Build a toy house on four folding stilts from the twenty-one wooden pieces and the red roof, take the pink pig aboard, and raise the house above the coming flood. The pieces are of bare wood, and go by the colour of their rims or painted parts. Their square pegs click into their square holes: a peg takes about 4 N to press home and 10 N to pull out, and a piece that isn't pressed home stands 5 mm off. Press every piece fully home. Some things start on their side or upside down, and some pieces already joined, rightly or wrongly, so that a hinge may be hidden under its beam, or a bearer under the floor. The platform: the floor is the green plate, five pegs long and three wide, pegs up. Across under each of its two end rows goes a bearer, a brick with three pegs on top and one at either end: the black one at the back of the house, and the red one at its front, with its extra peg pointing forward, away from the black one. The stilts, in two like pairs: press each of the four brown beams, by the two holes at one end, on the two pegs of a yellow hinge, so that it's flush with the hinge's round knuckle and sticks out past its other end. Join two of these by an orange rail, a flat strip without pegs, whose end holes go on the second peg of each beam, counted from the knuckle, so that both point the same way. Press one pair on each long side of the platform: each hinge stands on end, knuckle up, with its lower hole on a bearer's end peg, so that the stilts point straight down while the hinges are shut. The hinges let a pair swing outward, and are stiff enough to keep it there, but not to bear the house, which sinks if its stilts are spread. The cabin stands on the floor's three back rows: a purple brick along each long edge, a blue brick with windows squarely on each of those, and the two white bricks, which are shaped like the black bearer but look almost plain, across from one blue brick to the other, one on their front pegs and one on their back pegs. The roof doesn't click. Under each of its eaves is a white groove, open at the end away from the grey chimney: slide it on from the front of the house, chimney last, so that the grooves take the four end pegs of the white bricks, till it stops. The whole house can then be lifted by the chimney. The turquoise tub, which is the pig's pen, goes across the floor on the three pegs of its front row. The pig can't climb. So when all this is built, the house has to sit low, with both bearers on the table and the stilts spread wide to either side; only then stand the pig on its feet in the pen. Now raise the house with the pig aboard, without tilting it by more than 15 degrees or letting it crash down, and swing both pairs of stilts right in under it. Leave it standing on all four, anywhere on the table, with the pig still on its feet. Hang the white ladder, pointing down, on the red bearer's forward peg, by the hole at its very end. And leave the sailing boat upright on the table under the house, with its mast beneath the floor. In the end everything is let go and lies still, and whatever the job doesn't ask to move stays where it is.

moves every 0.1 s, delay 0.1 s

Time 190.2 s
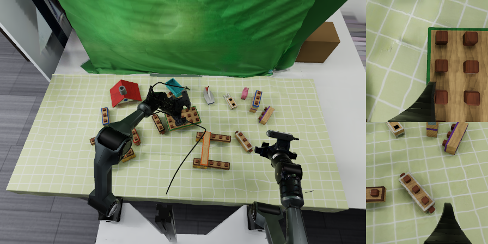C563 R589706329513574566599498483044 L500728375546587517531501405077

L425456486508493497490
L426467475505494498490
L432481463502494498490
L437491456500494498490
L452504453498495498490
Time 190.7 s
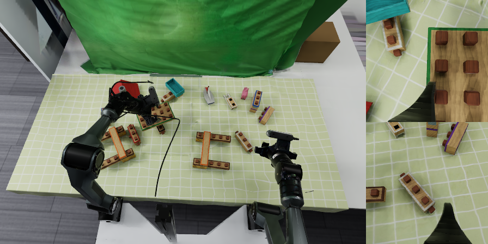C563 R589706329513574566599498483044 L468717368545586525540505409077

L464512454496495498490
L477515468497497498490
L485515482500498497490
L493505496503498497490
L497497503504498498490
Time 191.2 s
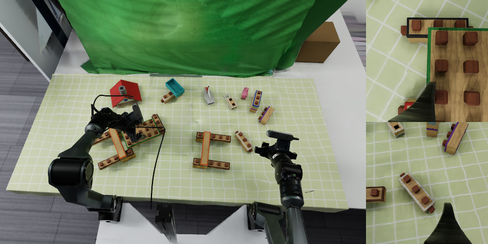C563 R589706329513574566599498483044 L454726351544588518543497410077

L499492507505498498490
L500491507505498498490
L500491506504497498490
L500491506504497499490
L500492505504498499490
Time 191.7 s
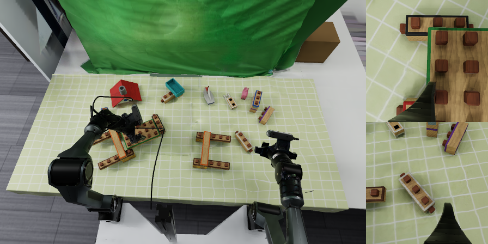C563 R589706329513574566599498483044 L454726351545587519544497410077

L499494503503499499490
L500496502
hold
hold
hold
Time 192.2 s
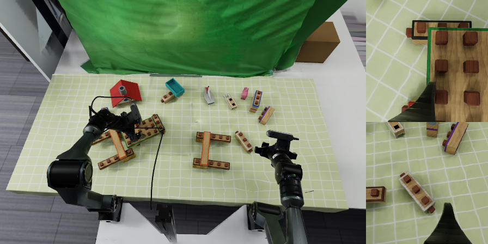C563 R589706329513574566599498483044 L454724353545586522545499411077

L503500505
L506500511
L507501516
L507503519
L507506518
L506506516
L505506514
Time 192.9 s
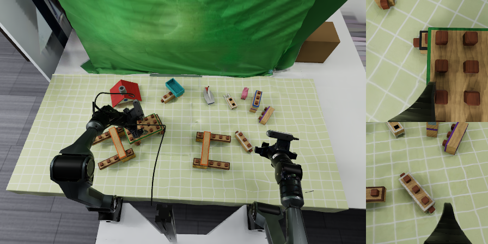C563 R589706329513574566599498483044 L456725358546586523545500411077

L504506512
L503506509
L503506507
L502505506
L502505506
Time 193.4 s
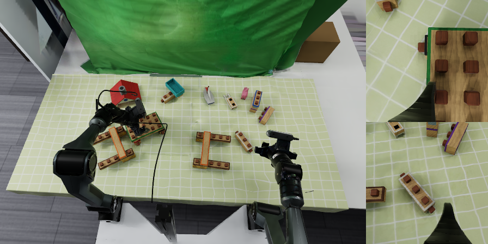C563 R589706329513574566599498483044 L458726361545586522545500411077

L502504505
L502503504
L502502504
L502502504
L502502504
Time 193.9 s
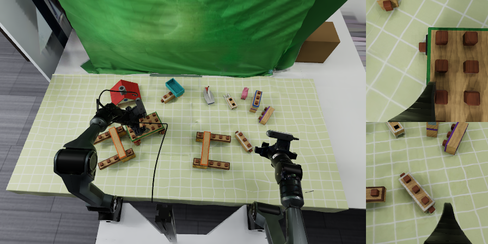C563 R589706329513574566599498483044 L458727361545586522545500411077

L502501503
hold
hold
hold
hold
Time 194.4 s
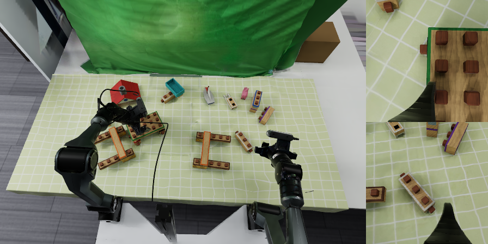C563 R589706329513574566599498483044 L458727362545586522545500411077

hold
L500502500
L499503499
L499503499
L499503499
L500504498
L499505498
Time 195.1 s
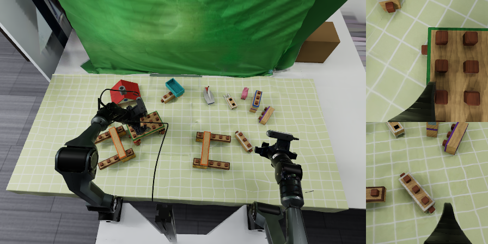C563 R589706329513574566599498483044 L458728363545586523546500411077

L499505497
L500505497
L499506496
L499506496
L499506495
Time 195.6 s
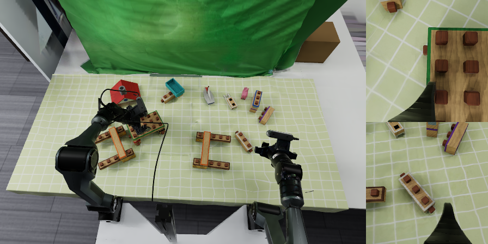C563 R589706329513574566599498483044 L458728363545586524546500411077

L499505495
L499505496
L499505496
L499505495
L499505496
L499505496
L499504496
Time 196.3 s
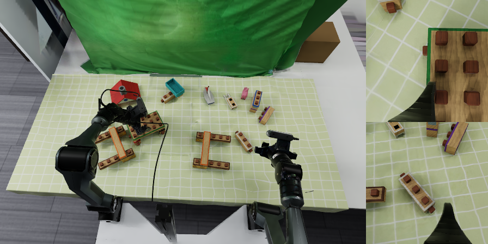C563 R589706329513574566599498483044 L458728363546586524546500411077

L499504496
L500503496
L499498499500500500490
L499492502501499500490
L499492501
L499491501
L499485501
L499479502
L497480497
L496483493
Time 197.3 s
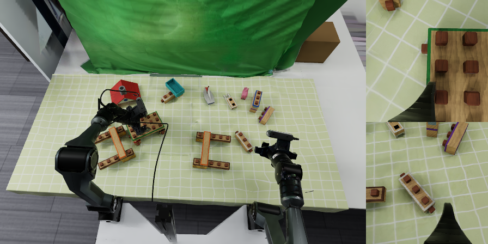C563 R589706329513574566599498483044 L458728362545586523546500411077

L494486491
L493491487
L493492487501500499490
L494492487
L494491488
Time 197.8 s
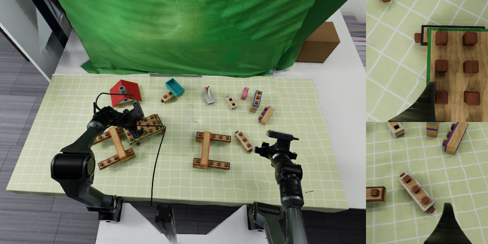C563 R589706329513574566599498483044 L455727357544587523546500411077

L495491487
L497490492
L500490497
L501489501
L502489502
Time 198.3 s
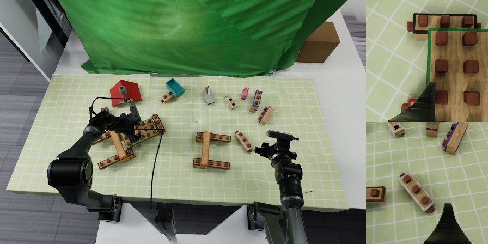C563 R589706329513574566599498483044 L453727353544587523546499411077

L502490502
L501490502
L501491503
L501494503
L500495503
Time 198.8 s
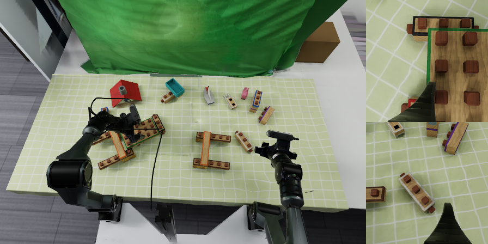C563 R589706329513574566599498483044 L453726352545586523546500411077

L500497503
L500498502
hold
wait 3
L503500506
L507501511500501500490
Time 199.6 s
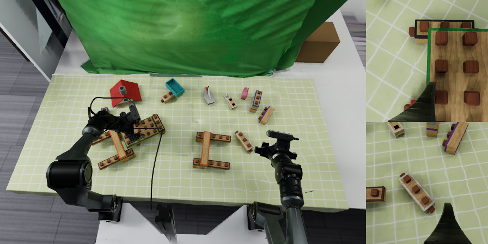C563 R589706329513574566599498483044 L453725353546586524546501411077

L508502514
L509507514
L508509512
L507509512
L506509510
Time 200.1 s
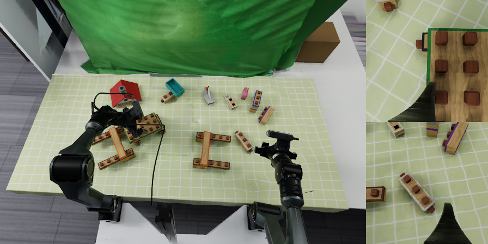C563 R589706329513574566599498483044 L456724358547585524545501411077

L505509509
L503509507
L502509506
L501509505
L501508504
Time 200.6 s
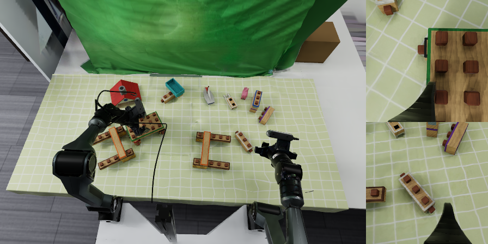C563 R589706329513574566599498483044 L458726361547585523545500410077

L501507503
L501506503
L501505503
L501505502
L501505502
L500505502
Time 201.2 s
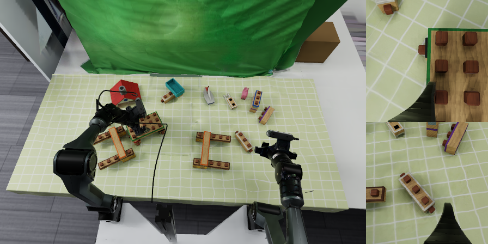C563 R589706329513574566599498483044 L458726361546586523545500411077

L500503501
hold
hold
hold
L500502500
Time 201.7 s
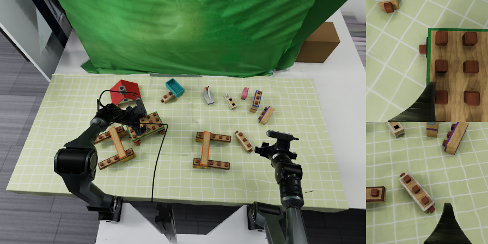C563 R589706329513574566599498483044 L458727362546586523545500411077

L500503499
L500504499
L500504499
L500504498
L500504497
L500505497
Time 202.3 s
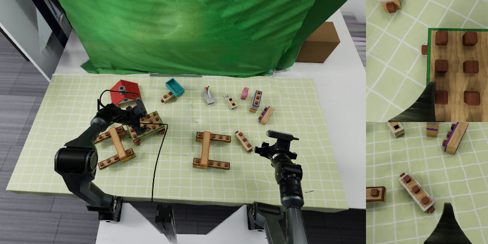C563 R589706329513574566599498483044 L458728362546585524547500412077

L500505497
L500505497
L500505497
L500505497
L500504497
L500504497
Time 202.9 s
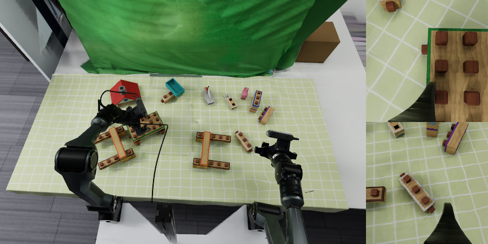C563 R589706329513574566599498483044 L458729362546585524547500412077

L499504497
L500503496
L500503497
L499503497
L500502498
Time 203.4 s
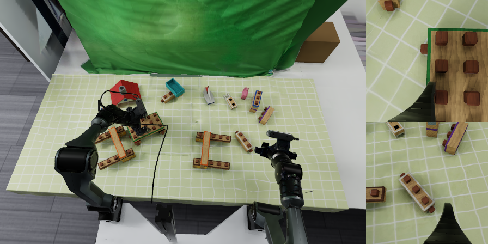C563 R589706329513574566599498483044 L458729362546585524546500411077

hold
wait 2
L496521488494502502490
L493542476488504505490
L490553465484506507490
L487564454479508508490
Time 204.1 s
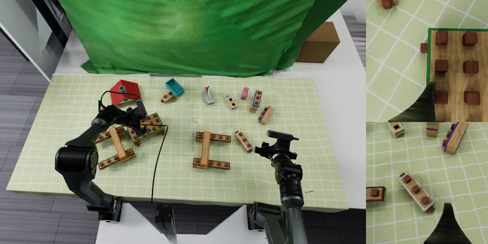C563 R589706329513574566599498483044 L458730361546586523546500411077

L487562452479508508490
L486564448478509508490
L487563449478509508490
L488561449479509508490
L492538469487505505490
